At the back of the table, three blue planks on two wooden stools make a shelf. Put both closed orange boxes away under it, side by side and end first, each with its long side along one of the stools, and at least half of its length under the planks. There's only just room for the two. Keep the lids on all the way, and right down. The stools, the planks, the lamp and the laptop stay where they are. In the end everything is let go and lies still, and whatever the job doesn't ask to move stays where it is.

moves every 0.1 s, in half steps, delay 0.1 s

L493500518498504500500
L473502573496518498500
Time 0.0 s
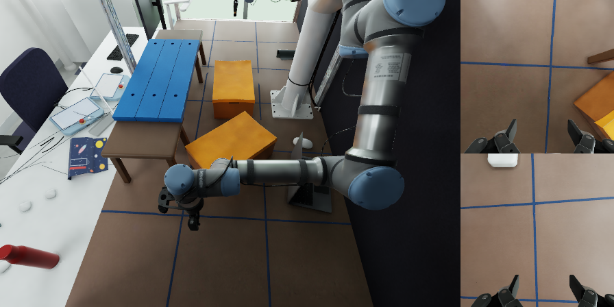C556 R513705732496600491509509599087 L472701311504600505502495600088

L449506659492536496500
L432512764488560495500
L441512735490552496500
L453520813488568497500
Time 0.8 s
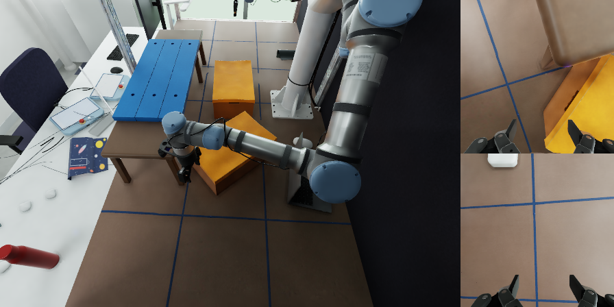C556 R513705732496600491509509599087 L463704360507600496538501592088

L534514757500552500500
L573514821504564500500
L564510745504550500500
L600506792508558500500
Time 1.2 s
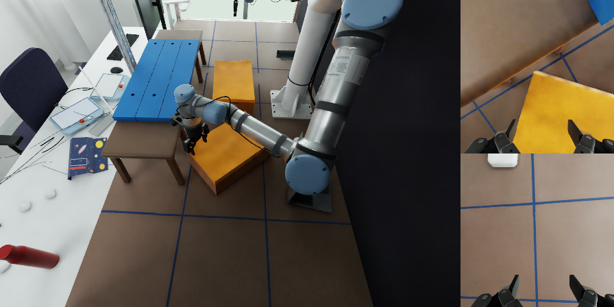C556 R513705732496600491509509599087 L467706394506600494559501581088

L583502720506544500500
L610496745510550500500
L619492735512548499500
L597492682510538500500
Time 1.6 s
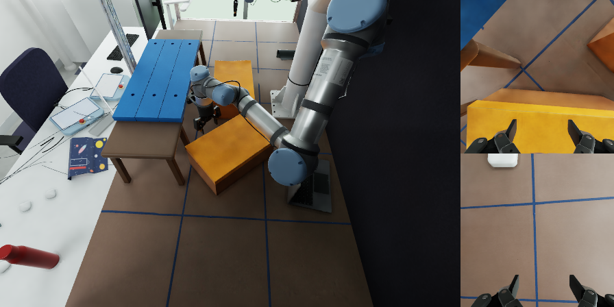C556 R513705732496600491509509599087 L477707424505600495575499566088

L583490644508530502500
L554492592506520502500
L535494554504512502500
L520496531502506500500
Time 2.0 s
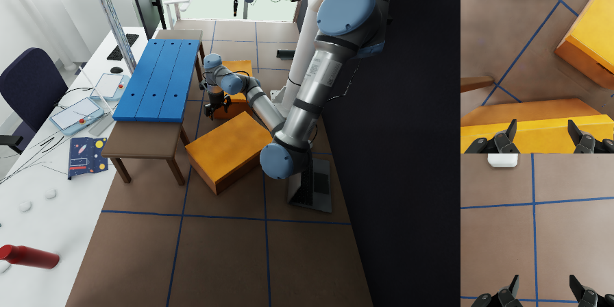C556 R513705732496600491509509599087 L488706443505600498583497555088

L509496516
L504498510
L502498506
L502498504
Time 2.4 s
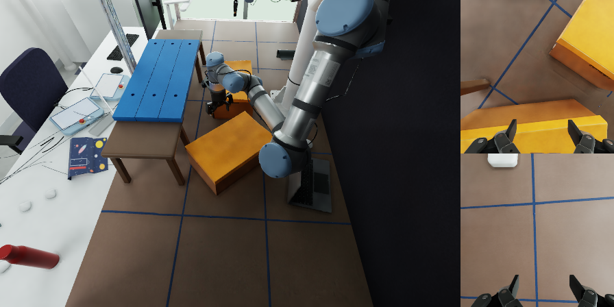C556 R513705732496600491509509599087 L489706446505600499584497554088

hold
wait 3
L500512498496496496500
L502524498494492490500
L502536498489490486500
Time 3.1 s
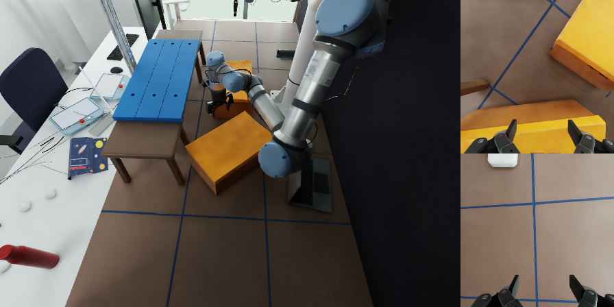C556 R513705732496600491509509599087 L490705446505600499584496554088

L504544498487488483500
L506548498487490481500
L506550498485490479500
L506550498485492479500
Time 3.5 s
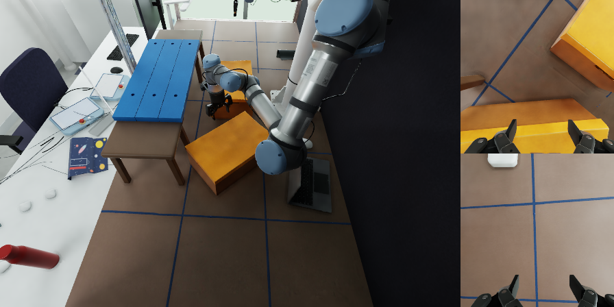C556 R513705732496600491509509599087 L490710446512599494581494558088

L506550498485494477500
L506550498485496477500
L508550498485498479500
L508550496487500481500
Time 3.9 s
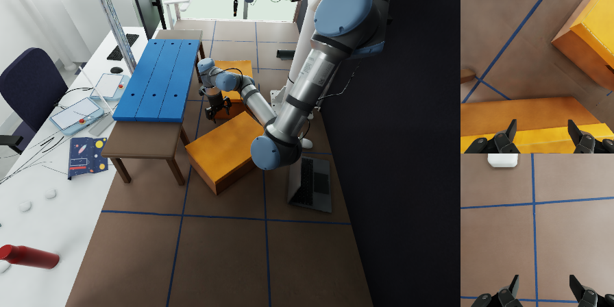C556 R513705732496600491509509599087 L491716446521597489579490560088

L508550496487500481500
L508550496487500481500
L508550496489502480500
L508548496489502482500
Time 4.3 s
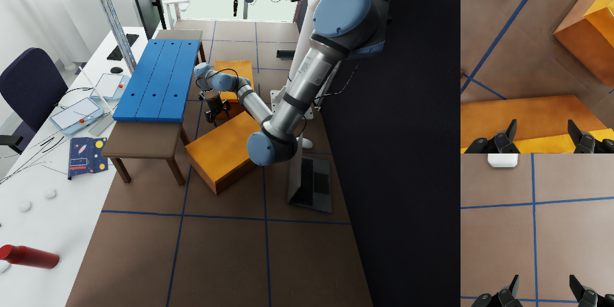C556 R513705732496600491509509599087 L492722446529594483578487561088

L512546491487502483500
L514546489487502481500
L515544487487504481500
L517540481485504481500
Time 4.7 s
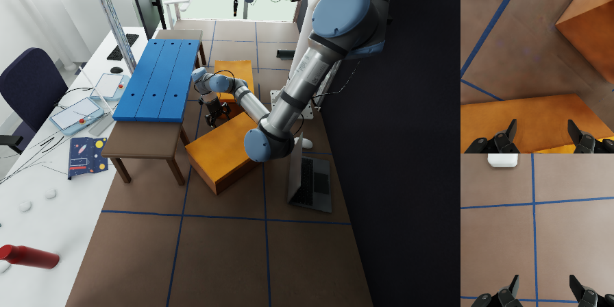C556 R513705732496600491509509599087 L493727445536591479578484561088

L521534477483504481500
L525524471481504483500
L526516465481504483500
L530510465487508485500
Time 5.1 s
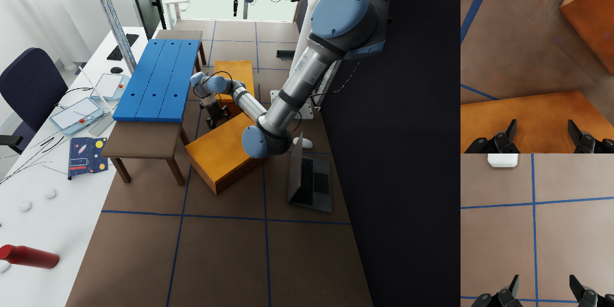C556 R513705732496600491509509599087 L495731443542587473577482561088

L534508466493510486500
L539508468499512488500
L541508470503512488500
L535506472504510490500
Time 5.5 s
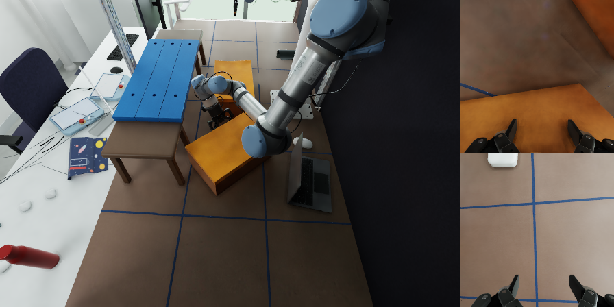C556 R513705732496600491509509599087 L499732439546583468578479558088

L535506474504510492500
L535506472504512492500
L537506470506512492500
L539506468506514490500
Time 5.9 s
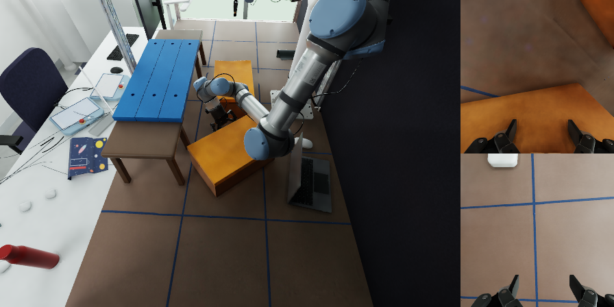C556 R513705732496600491509509599087 L504733436548581467580475554088

L538506466506514490500
L540506466506514490500
L538506466506512490500
L538506464504512490500
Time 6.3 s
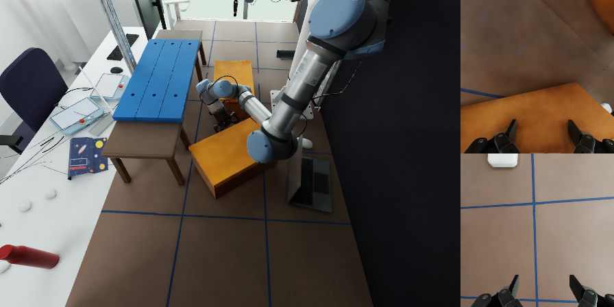C556 R513705732496600491509509599087 L508733433549580466582470549088

L538504464504512492500
L538504462504512492500
L538504462504514492500
L536504460504514492500
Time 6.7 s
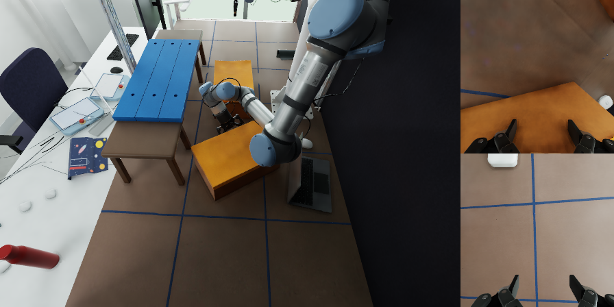C556 R513705732496600491509509599087 L513734429550579465583466544088

L536504460504514492500
L532504464502512492500
L532504464502512494500
L530504465502512494500
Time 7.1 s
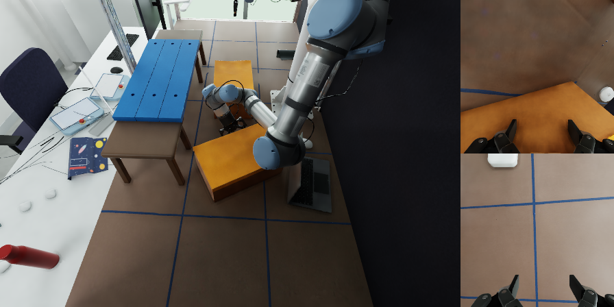C556 R513705732496600491509509599087 L517734425551578464584463538088

L519504483504510498500
L506502502508506500500
L495502518510504504500
L487500531512502505500
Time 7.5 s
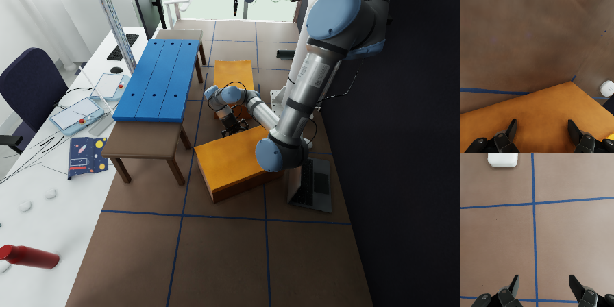C556 R513705732496600491509509599087 L519734423551578463585461534088

L484500539514502505500
L482500541514502507500
L480498543514502507500
L478498543516502509500
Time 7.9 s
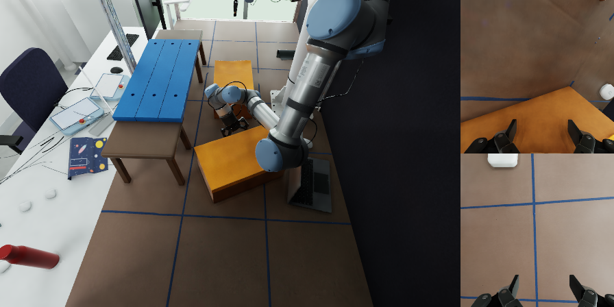C556 R513705732496600491509509599087 L518735427549581467587461531088

L478496545519502511500
L476496545521502511500
L476496545523502513500
L478498541523502513500
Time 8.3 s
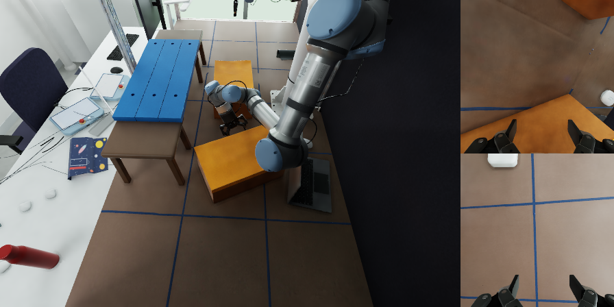C556 R513705732496600491509509599087 L516734433545585473588462527088

L476498541523502513500
L476498541523502513500
L476496543523502513500
L476496543523502513500
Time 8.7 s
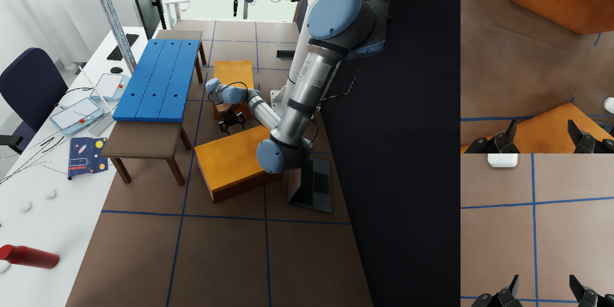C556 R513705732496600491509509599087 L513734438540590481591464523088

L478496541523502513500
L478496541523502513500
L478498541523502513500
L476498543523502513500
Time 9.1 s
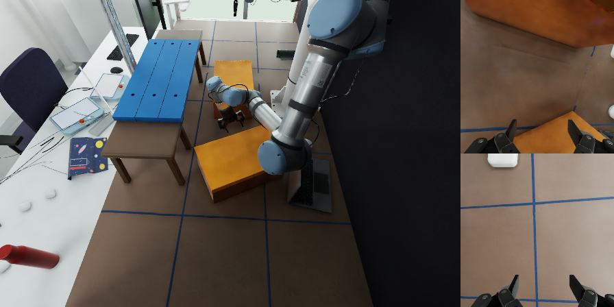C556 R513705732496600491509509599087 L510734444535593489593467518088

L476498543523502513500
L478498543523502513500
L478498541523502513500
L478498541521502513500
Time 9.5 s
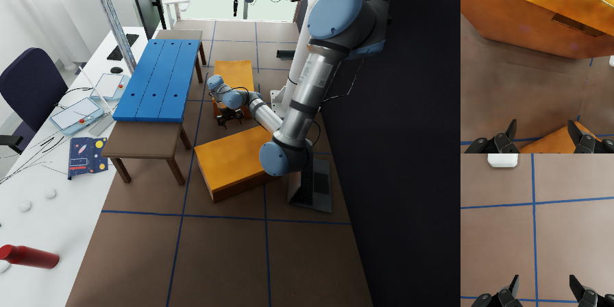C556 R513705732496600491509509599087 L508733450530595498595471514088

L478498541521502513500
L478498543521502515500
L478500541521504515500
L478500541521504515500
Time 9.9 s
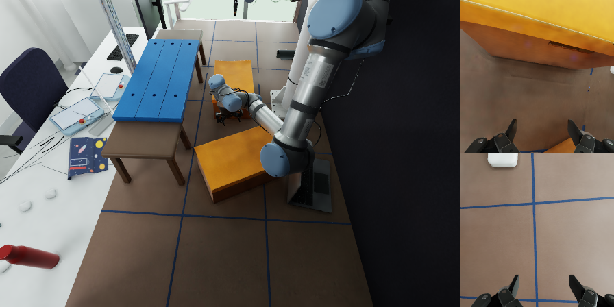C556 R513705732496600491509509599087 L505733455524597507596475510088

L480500541521504513500
L480500537521502513500
L482500535519502511500
L483502531519502511500
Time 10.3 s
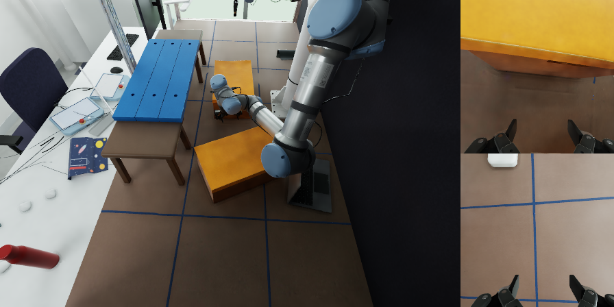C556 R513705732496600491509509599087 L503732461519597515598480506088

L483502529516502509500
L487502523512502509500
L487502521510500508500
L489502519510500508500
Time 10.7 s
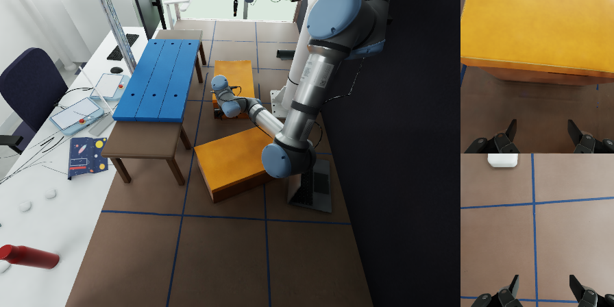C556 R513705732496600491509509599087 L501732465515596522599484504088

L489502517510500508500
L491502514508500506500
L491502512508500506500
L491502512506500506500
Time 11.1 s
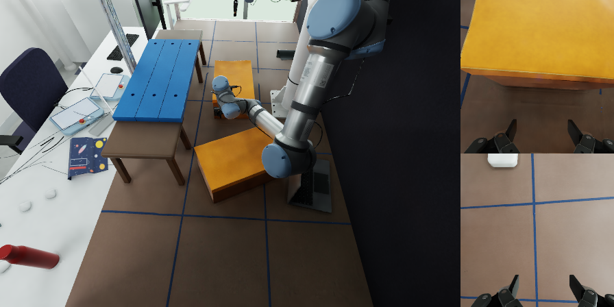C556 R513705732496600491509509599087 L500732467512596526599486503088

L492502510506500504500
L492504508506500504500
L492504508506500504500
L492504508504500504500
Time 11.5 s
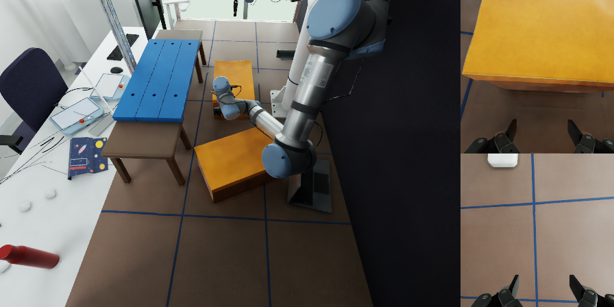C556 R513705732496600491509509599087 L499732469511595529599488503088

L494504506
L494502506504500504500
L494502506
L494502506
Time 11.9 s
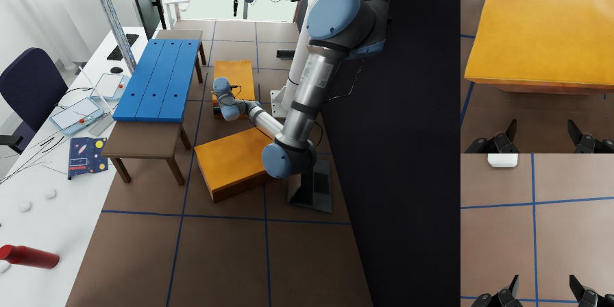C556 R513705732496600491509509599087 L498732470509595531599490502088

L494502506504500502500
L494502506
L494502506504500502500
L494502506
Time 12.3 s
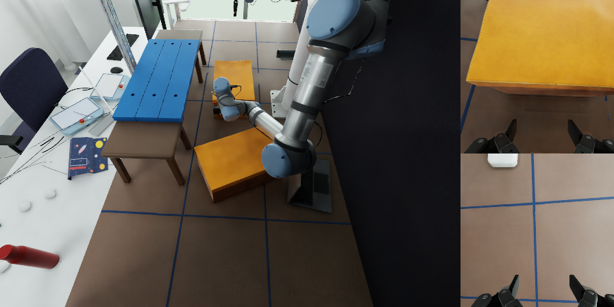C556 R513705732496600491509509599087 L498732471509594532600490502088

L494502504504500504500
L494502504
L496502504
L498502502
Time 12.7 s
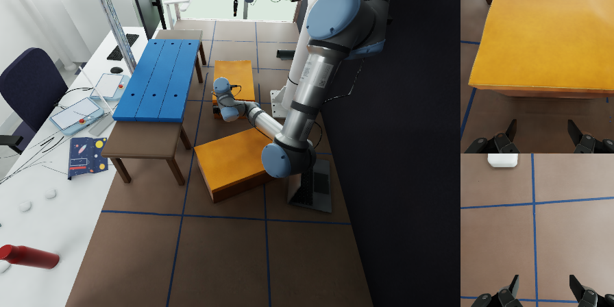C556 R513705732496600491509509599087 L497731472508594534600491501088

L498504498
L498504498
L498504498
L498504496
L498504496
L500502498
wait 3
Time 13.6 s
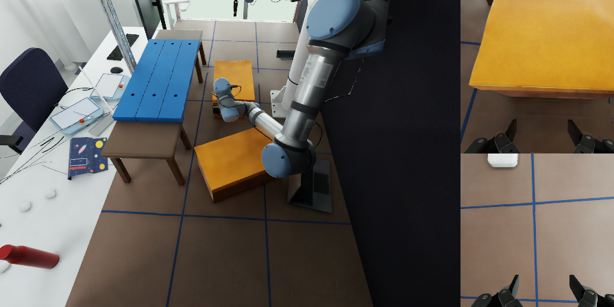C556 R513705732496600491509509599087 L497732472507594534600492502088

L494498510506502502500
L489496523510502502500
L484496533516502503500
L480494541520502503500
L478492543520502503500
L482492547522500503500
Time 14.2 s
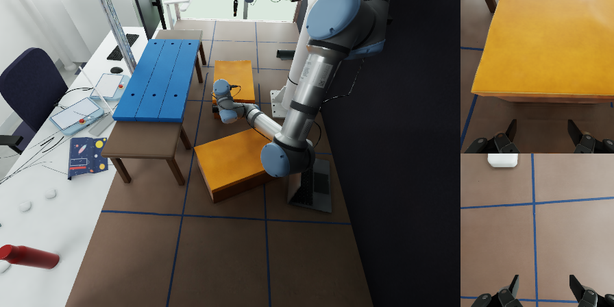C556 R513705732496600491509509599087 L496732475506592539600493500088

L486494549524500503500
L490494551524500501500
L494494548524500501500
L492496548518502501500
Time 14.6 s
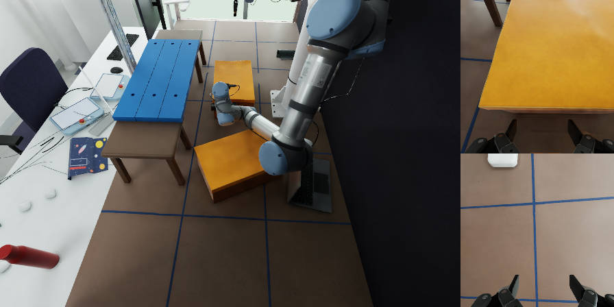C556 R513705732496600491509509599087 L494731481505588548600494500088

L490496549512504501500
L486496549508508502500
L484498549504510500500
L484496551502510500500
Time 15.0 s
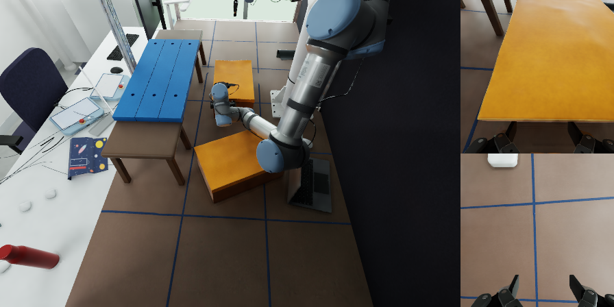C556 R513705732496600491509509599087 L493731486505585553600495498088

L486496543502510500500
R499504488500502498500 L484496543500508502500
R499506476498502496500 L484496543500510502500
R498510466498504494500 L484496545500510502500
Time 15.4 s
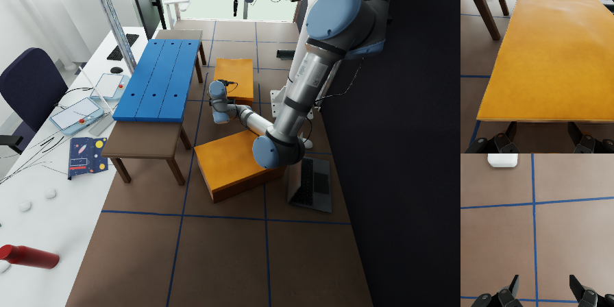C556 R513705732496600491509509599087 L491731491507584553600495494088

R496510458498504492500 L484496547500510502500
R496510452498506492500 L482496549500510502500
R494510450498506490500 L482496549502510502500
R494512450498506490500 L482496549502510502500
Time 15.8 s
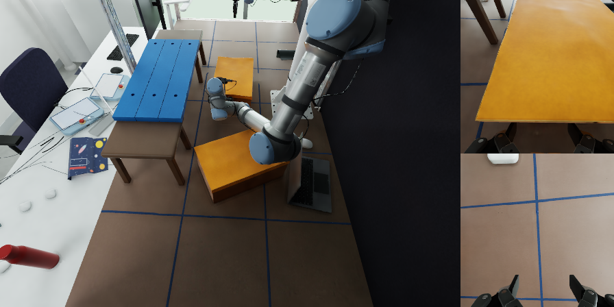C556 R513707728499600491511510599087 L489731497509585553599495490088

R494512452498506492500 L484496547502510502500
R494512452498506492500 L484494549500510502500
R494512450498506492500 L486494549500512502500
R494512450498504492500 L486494551500512502500
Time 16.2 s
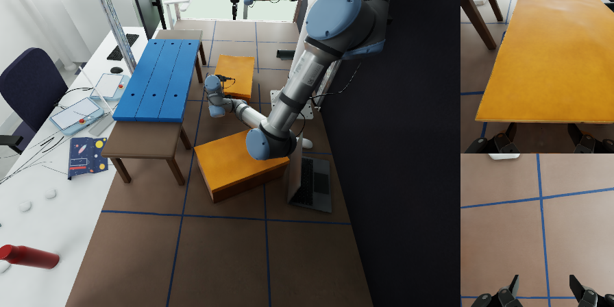C556 R513708722502599490514510598087 L488732502511584553599496486088

R494512450498504490500 L486494551500512502500
R494512450498504490500 L486496551500510502500
R494512448498506490500 L488496551502510502500
R494512448498506490500 L488496553502510502500
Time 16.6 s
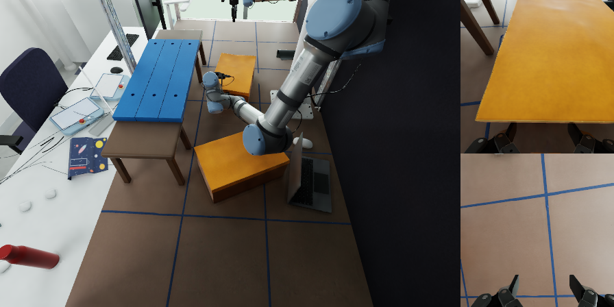C556 R512710717506599489517510598087 L486731508512585552598497482088

R494510450498506492500 L490496551502510502500
R496510450498506492500 L492496552502510502500
R496510450498506492500 L494496552500512502500
R496512450498506492500 L494496552500512502500
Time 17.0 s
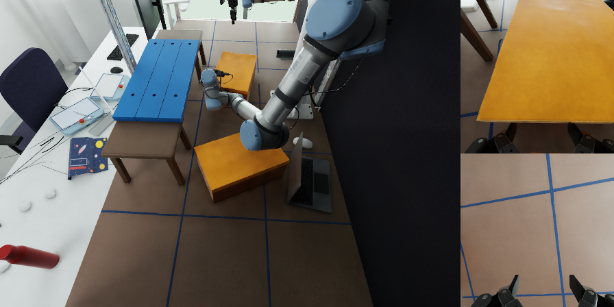C556 R511711711509599488520511597087 L485731513513584552598498478088

R496512450498506490500 L496496552500512502500
R496512450498506490500 L497496554500510502500
R496512450498506490500 L497496554502510502500
R496512448498504490500 L497496554502510502500
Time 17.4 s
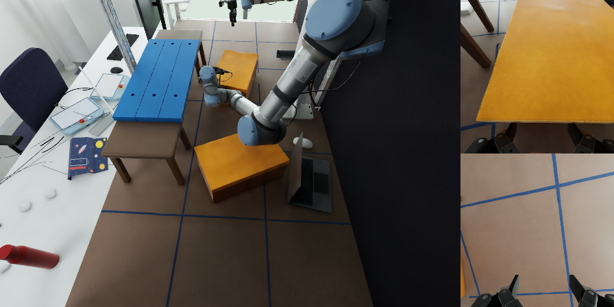C556 R511713705513598486523511597087 L484731519515585551596499474088

R496512450498504492500 L496496552502510500500
R496512450498504492500 L498496552502510500500
R496512450498506492500 L498496552502510502500
R498512450498506490500 L501496554502510502500
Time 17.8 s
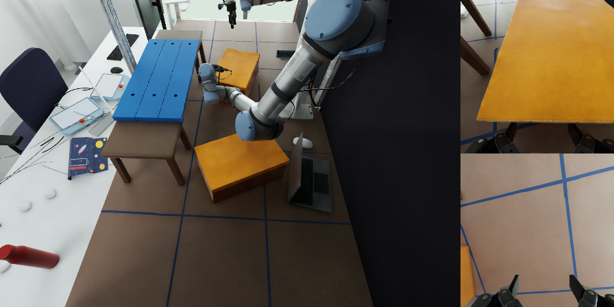C556 R511714699516598485525511596087 L483731525516584551595499470088

R498512450498506490500 L501496554500510502500
R498512450498506490500 L501496554500510502500
R498512450498506490500 L501498554500510502500
R498512450498506490500 L501498554502510502500
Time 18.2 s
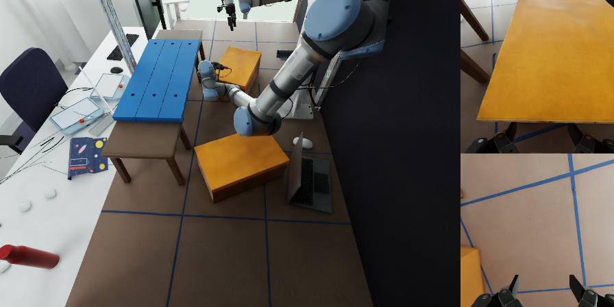C556 R510716694519597484528510596087 L483731531518585550594500467088

R498512450500506490500 L503496554502510502500
R498512452500506490500 L503496554502510502500
R498512452500506490500 L505496554502510502500
R498512450500506490500 L505496554502510502500
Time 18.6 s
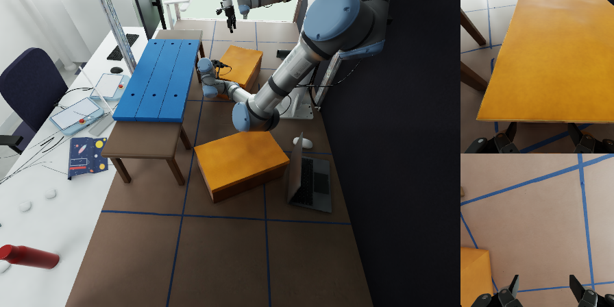C556 R510717688523596483530510595087 L483731536519585550593501463088

R498512450498504490500 L507496554502510502500
R498512450498504490500 L507496554502510502500
R498514450498504490500 L507496556502510502500
R498514450500506490500 L507496556502510502500
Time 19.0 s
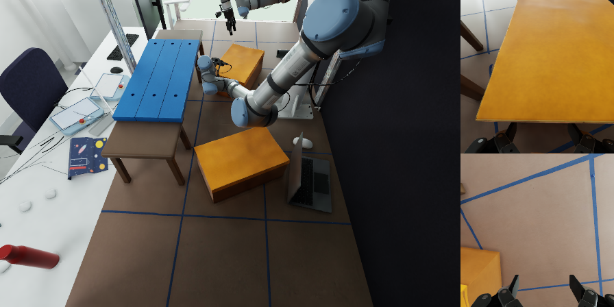C556 R510718682526595482533509594087 L483732542520584550591502460088

R498512452500506490500 L507496554502510502500
R498512452500506490500 L506494548502510502500
R498512452500506490500 L506494542502508502500
R498514452500506492500 L506494538502508502500
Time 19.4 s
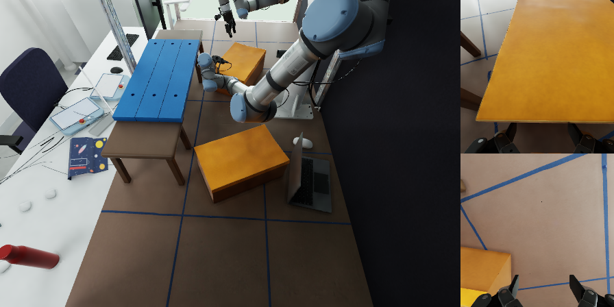C556 R509720676530594481535508593087 L484732548521584549590503456088

R498514452500506492500 L508496534500506502500
R496514452500504492500 L508496534
R496512452500504492500 L506496532500506500500
R496512452500504490500 L501494514500502500500
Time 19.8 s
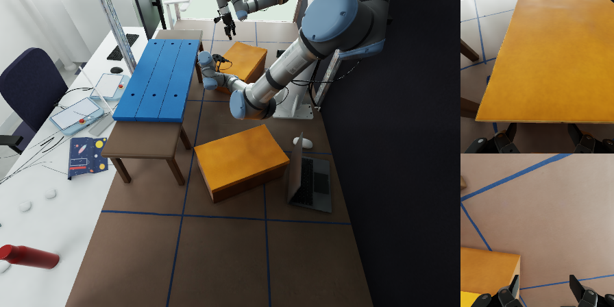C556 R509721671532593480538507592087 L484732552522585549589504454088

R496512452500504490500 L496492496500498500500
R496514452500506490500 L497488480498492498500
R494514452500506490500 L498484468498488498500
R494514452500506492500 L498482460496484498500
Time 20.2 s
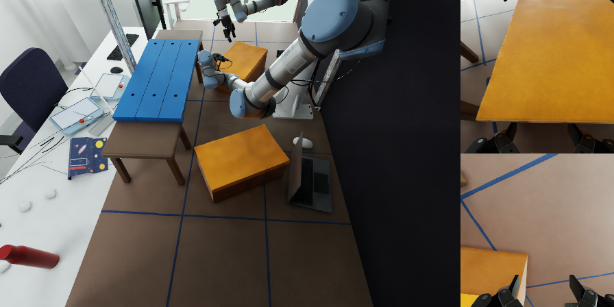C556 R508723665535591479539506592087 L485731552522585549589503454088

R494514452500504492500 L498480456496480498500
R494514450500504492500 L502476456494476498500
R494514450500504492500 L504476456494474496500
R494514450500504492500 L506474458494474496500
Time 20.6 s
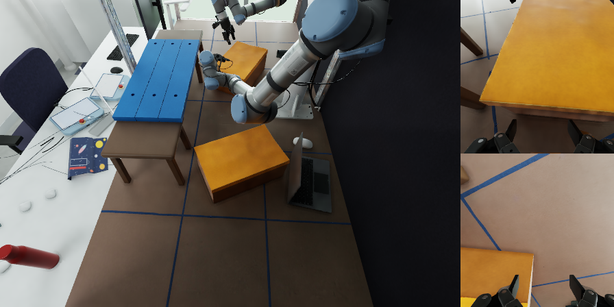C556 R508724660538590478541504591087 L485729547519585549592502461088

R494512452500504492500 L508474460494472496500
R494512452500504490500 L510472459494472496500
R494512452500504490500 L512472461494470496500
R494514452500504492500 L516472463494470496500
